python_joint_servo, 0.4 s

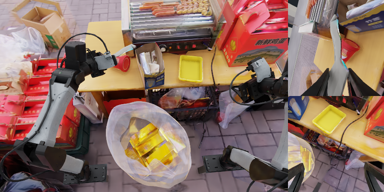R joints -22 67 92 -78 -26 -39, 257 -372 241, 66 21 -72, 40 -91 10, 97. L joints -16 90 96 -39 10 64, 433 194 238, 74 -40 -54, -66 -26 -71, 30. Camera -87 42 816, 48 -1 -88, -7 -100 -2
right.servo_j([-0.386, 1.168, 1.599, -1.367, -0.457, -0.684])
right.gripper.move(0.097)
left.servo_j([-0.281, 1.570, 1.671, -0.680, 0.177, 1.120])
left.gripper.move(0.030)

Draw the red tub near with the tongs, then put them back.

right.gripper.move(0.098)
left.servo_j([-0.349, 1.697, 1.838, -0.797, 0.393, 0.919])
left.gripper.move(0.000)
